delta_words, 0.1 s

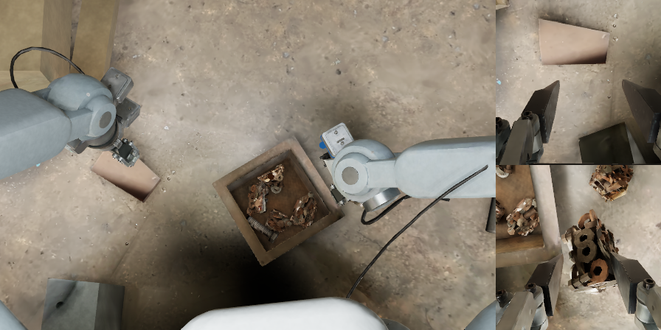R 202 1276 231, 10 99 8, 87 -13 48, 43. L -243 1236 292, 0 100 -1, 86 -1 -52, 56. Camera 1450, 0 98 21, 100 0 0

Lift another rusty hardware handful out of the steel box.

R right 21 down 2 away 3 tipaway 0 close 43 L right 0 close 1
